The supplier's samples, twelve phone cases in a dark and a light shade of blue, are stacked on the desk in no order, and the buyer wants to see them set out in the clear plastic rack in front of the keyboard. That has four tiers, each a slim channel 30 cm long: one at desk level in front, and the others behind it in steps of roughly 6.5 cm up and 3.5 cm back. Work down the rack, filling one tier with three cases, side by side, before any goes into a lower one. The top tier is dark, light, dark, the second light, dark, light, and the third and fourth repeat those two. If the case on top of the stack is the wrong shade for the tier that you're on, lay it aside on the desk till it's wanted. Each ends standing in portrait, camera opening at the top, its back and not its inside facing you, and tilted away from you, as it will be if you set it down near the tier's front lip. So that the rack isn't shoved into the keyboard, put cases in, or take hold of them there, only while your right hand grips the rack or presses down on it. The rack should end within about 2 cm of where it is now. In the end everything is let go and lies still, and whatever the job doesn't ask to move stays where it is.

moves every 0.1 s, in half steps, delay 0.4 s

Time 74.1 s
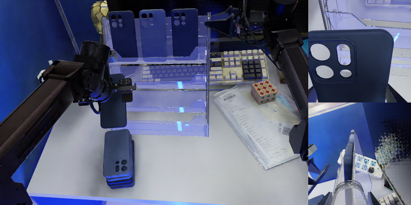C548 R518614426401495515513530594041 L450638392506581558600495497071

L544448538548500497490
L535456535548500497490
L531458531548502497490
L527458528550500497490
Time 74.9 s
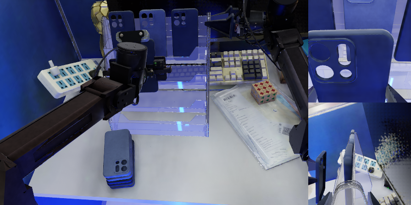C548 R518614426401495515513530594041 L472623406509541591600497491071

L507472511522500496490
L509482511520500498490
L509484511514500499490
L507484511510500497490
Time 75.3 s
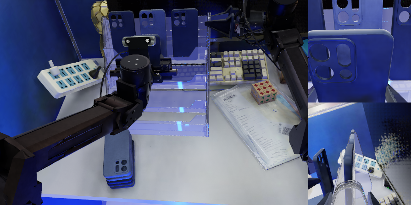C548 R518614426401495515513530594041 L475620408511519597599499489071

L505486512506500497490
L503480508506500495490
L502478504506500495490
L502478502506500495490
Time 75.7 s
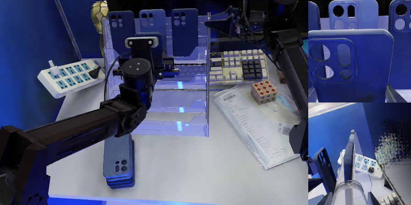C548 R518614426401495515513530594041 L477621411512512599599500488071

L500478500506500497490
L500478500506500497490
L500478500506500495490
L500482500
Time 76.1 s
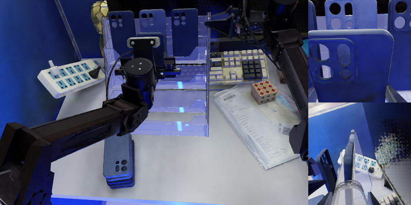C548 R518614426401495515513530594041 L477621412512512599599500488071

L500486498
L500490498
L500494500
hold
hold
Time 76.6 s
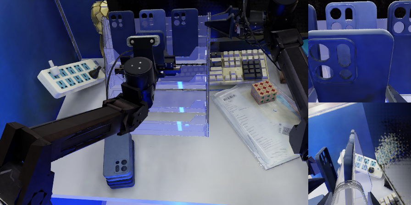C548 R518614426401495515513530594041 L478620412512510599599500488071

hold
L500518500494500501490
L500534502488500501490
L500544502484500504490
L500536502488500503490
L500532502490500503490
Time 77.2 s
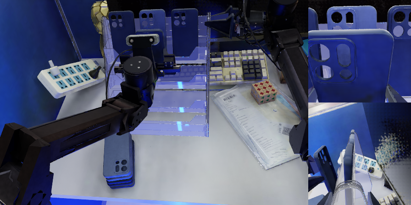C548 R518614426401495515513530594041 L477619412512510599599499488071

L500530502490500501490
L500534502490500503490
L500532502490500503490
L500530502490500503490
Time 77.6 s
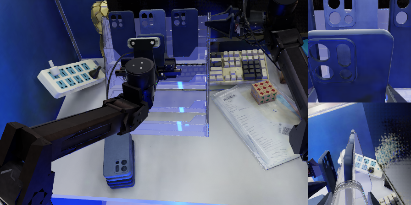C548 R518614426401495515513530594041 L478623412512515598599499488071

L498530502490500503490
L498528502490500503490
L500522502494500501490
L500516500
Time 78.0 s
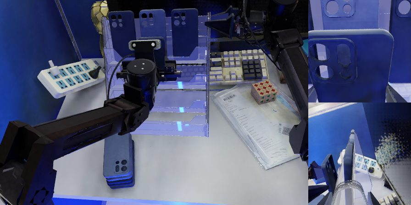C548 R518614426401495515513530594041 L478626412512518598599499488071

L500514500496500500514
L500512500496500500509
L500512500496500502506
L500512500
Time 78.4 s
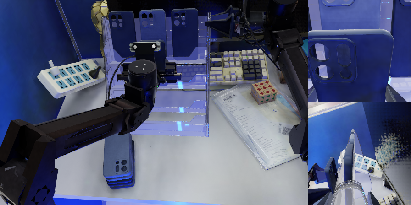C548 R518614426401495515513530594041 L478629412511521597599499489071

L500512500
L500508500
L500506500
hold
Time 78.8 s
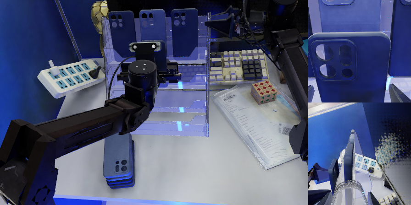C548 R518614426401495515513530594041 L478629412511522597599499489080

hold
hold
hold
L499500490501508506500
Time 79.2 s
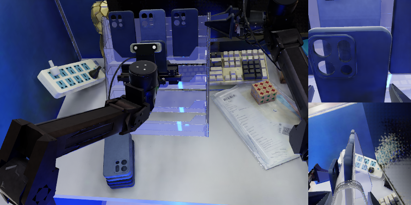C548 R518614426401495515513530594041 L478630412511523597599500489080

L498498480501514510500
L493494471502524518508
L493490465502530524508
L490496463503534528505
L492502461501534530500
L490508461501536530500
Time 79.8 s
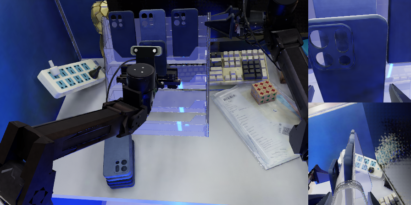C548 R518614426401495515513530594041 L477631410516525596598504483081

L490508461501536530500
L488512463501536528500
L488512463501536528500
L488516463501536530500
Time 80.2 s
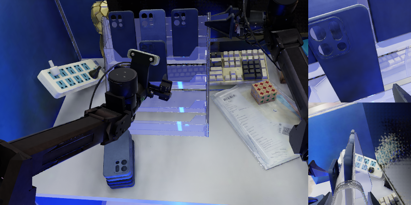C548 R518614426401495515513530594041 L476631404531528591591519463087

L488516461501536530500
L486518461501536530500
L486520461501536528500
L486522463499538528500
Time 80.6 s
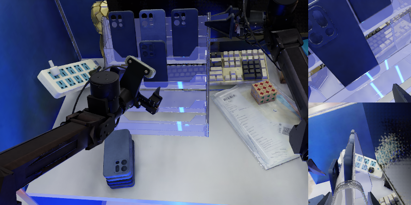C548 R518614426401495515513530594041 L474632398544534583576534445087

L486522463499538530500
L486518463501538530500
L486516461503538528500
L486518463501538528500
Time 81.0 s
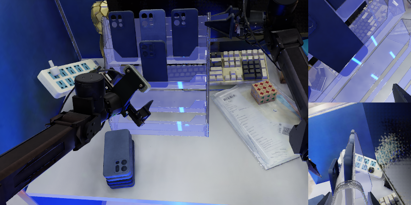C548 R518614426401495515513530594041 L472635392554543572556546431087

L484518463501538528500
L484520463501538528500
L484524461499538528500
L484524461498538526500
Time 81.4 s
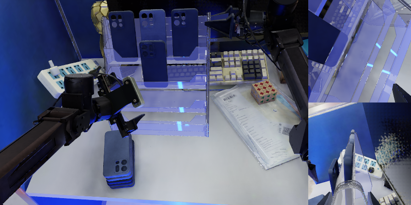C548 R518614426401495515513530594041 L470640386560554559530553421087

L484524463498538526500
L484526463498538526500
L484526463498538526500
L482526462498538526500
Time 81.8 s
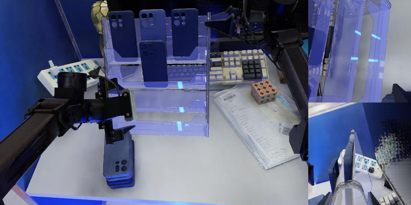C548 R518614426401495515513530594041 L468643379560565547502557418087

L480526464499538528500
L479526466497536528500
L481524468497536528500
L481522470497536528500
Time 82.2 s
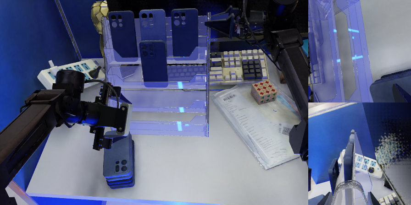C548 R518614426401495515513530594041 L465648373558575533475555420087

L483520471499536528500
L487520473497536528500
L488518475497536528500
L488516479497536528500
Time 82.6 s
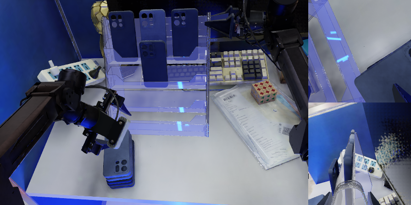C548 R518614426401495515513530594041 L462653368549585521449548428087

L488514479497536528500
L488514479497536528500
L488514479495536529500
L488514481495536529500
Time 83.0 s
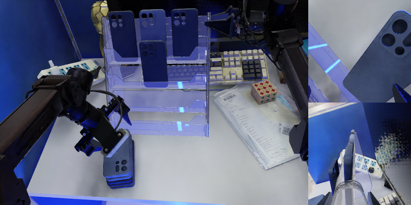C548 R518614426401495515513530594041 L460657364537592512427537442087

L488514481497536528500
L488514481497534528500
L488514483497534530500
L489514485496528524500
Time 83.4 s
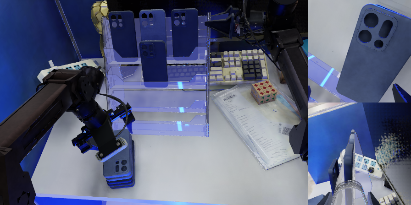C548 R518614426401495515513530594041 L458660361522597506411522460087

L489514485496524520500
L491508487495514513500
L493506489495506507500
L495504488494502503500
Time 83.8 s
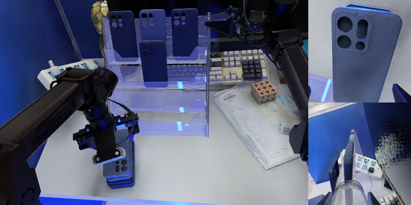C548 R518614426401495515513530594041 L456663358505600503402506480087

L495504488
L495502490
L495502490
L497502492
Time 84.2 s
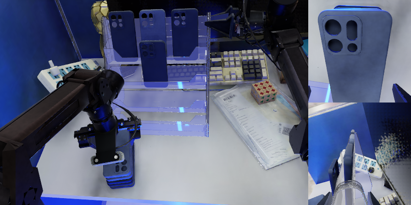C548 R518614426401495515513530594041 L455664358500600504401500488087

L497502494
hold
hold
hold
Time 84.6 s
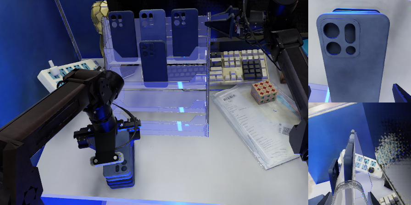C548 R518614426401495515513530594041 L455665357499600502401499489087

hold
L499510494500502500500
L499518488500504500500
L501514492
L504512500
L504514504
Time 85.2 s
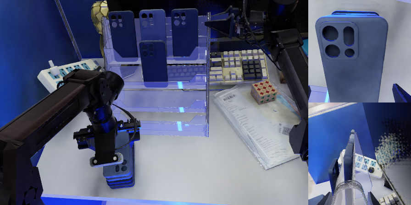C548 R518614426401495515513530594041 L454665356499600501401499489087

L502514504
L503514506
L502514504
L502512504
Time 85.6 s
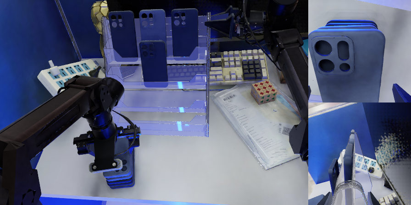C548 R518614426401495515513530594041 L454668354498600500401498490087

L502510504
L504508504
L502504504
L502502504502502500471
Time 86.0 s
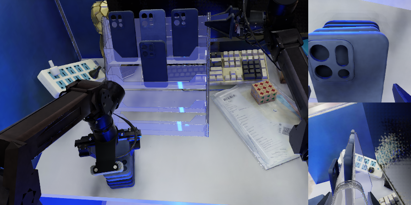C548 R518614426401495515513530594041 L454671354499600500401499490087

L502502502502502500471
L502502502502500500483
L502502502500500500488
L502502502500500500488
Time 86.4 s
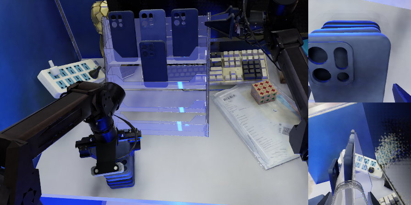C548 R518614426401495515513530594041 L454672354499600500400499490081

L502502502500500500488
hold
L502490504
L503476506
L501462508501494494490
L501454508499486488490
L503450510498478478490
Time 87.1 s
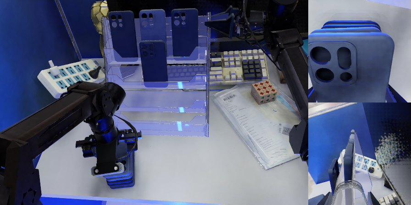C548 R518614426401495515513530594041 L454672354498600501400499490071

L505450512497470472490
L505452514497468468490
L510450517499466468490
L510450519499466466490
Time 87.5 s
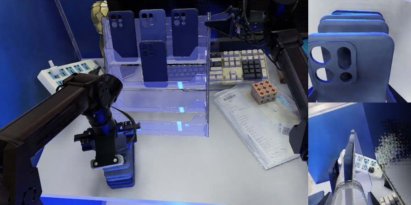C548 R518614426401495515513530594041 L455666357503600502401503486071

L512450519499466466490
L510452521499466466490
L512452523499468466490
L512450525499466466490
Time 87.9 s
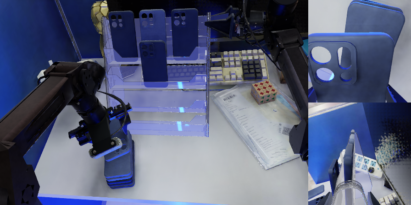C548 R518614426401495515513530594041 L456657362520598504408520467071

L513450527499466466490
L513450529499466464490
L511450531501466464490
L513450533501466464490
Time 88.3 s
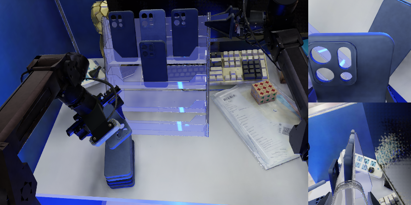C548 R518614426401495515513530594041 L457649367537592509422537449071

L513448533503466466490
L513446535503468464490
L511448535503468464490
L509450535501466464490
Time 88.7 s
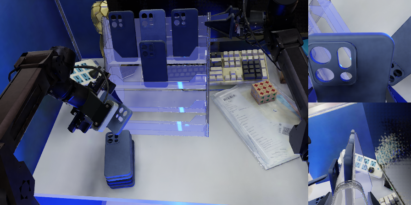C548 R518614426401495515513530594041 L458641374551584518443549434071

L511450535501466464490
L512448537503466464490
L510448537503468464490
L508448539503468464490
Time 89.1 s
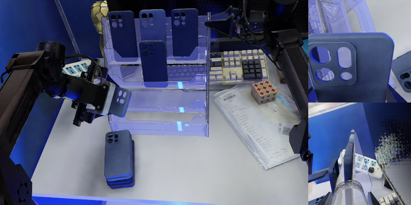C548 R518614426401495515513530594041 L459633381561573530468558425071

L508448539503468464490
L508448539503468464490
L510448541505468463490
L508450541505468465490
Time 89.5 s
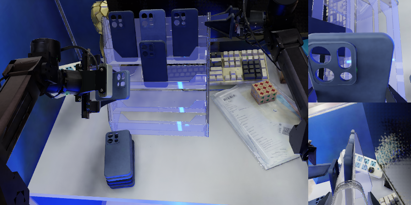C548 R518614426401495515513530594041 L459626389566561544496561421071

L504452542505466465490
L504454538505466465490
L503458536505466465490
L501460532505466467490
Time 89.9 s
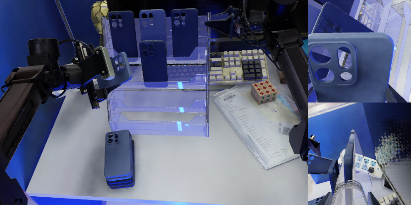C548 R518614426401495515513530594041 L459620396567548557525558422071

L499462530505466467490
L496462526507466467490
L496464524507464465490
L496466522507464465490
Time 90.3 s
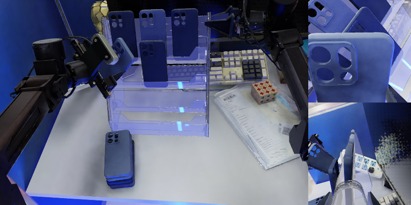C548 R518614426401495515513530594041 L459616403561536570551550430071

L496466520507464467490
L494468519507466467490
L494468519509466465490
L494472519509464465490
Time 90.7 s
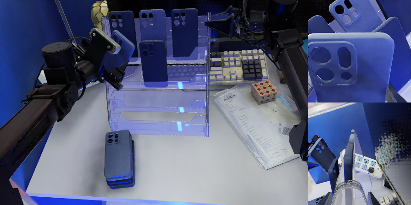C548 R518614426401495515513530594041 L458614408550527582573538443071

L494476519507464465490
L492482517507464465490
L492482517507464465490
L492484517507470471490
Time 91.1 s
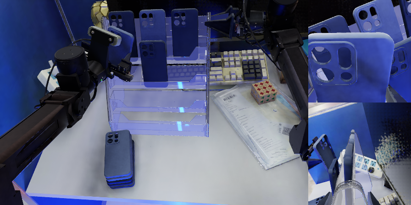C548 R518614426401495515513530594041 L457613411536518591589523460071

L491484515506476475490
L493478511509486485490
L494474505509492491490
L496474502508498495490
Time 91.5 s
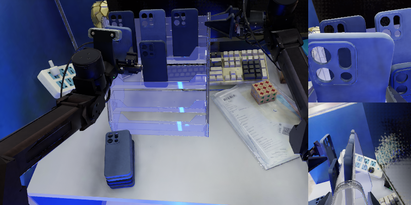C548 R518614426401495515513530594041 L457614413519514597598506480071

L496476500508498495490
L498476500508500497490
L498476500508500497490
L498480500506500497490
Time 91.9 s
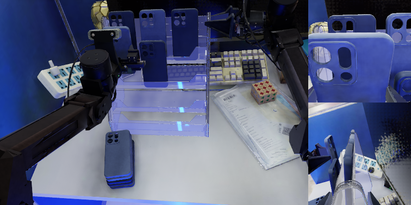C548 R518614426401495515513530594041 L455615414512513599599500488071

L500484500
L500490500
L498494500
hold
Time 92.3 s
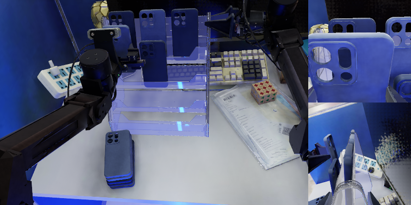C548 R518614426401495515513530594041 L456614415512511599599499488071

hold
hold
hold
L500524500494500501490
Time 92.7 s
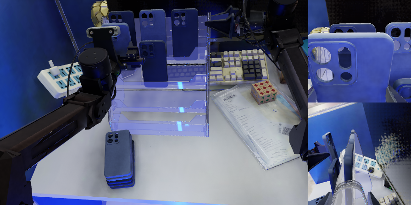C548 R518614426401495515513530594041 L455613415512509599599498488071

L500548502488500501490
L500544502490500501490
L500550502488500501490
L500548502488500501490
L500552502488500503490
L500544502490500503490
L500538502490500503490
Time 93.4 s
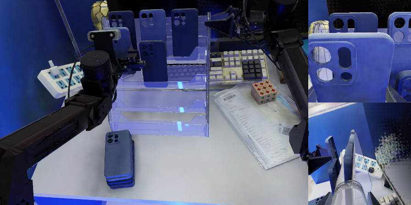C548 R518614426401495515513530594041 L455617415512513599599498489071

L500532502492500501490
L500532500492500501490
L500534500492500501490
L500530500492500503490
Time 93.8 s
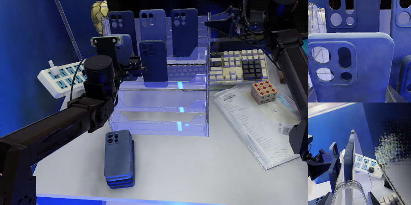C548 R518614426401495515513530594041 L455623415511517598599498489071

L500528500492500503490
L500526500494500503490
L500526498494500503490
L500522498
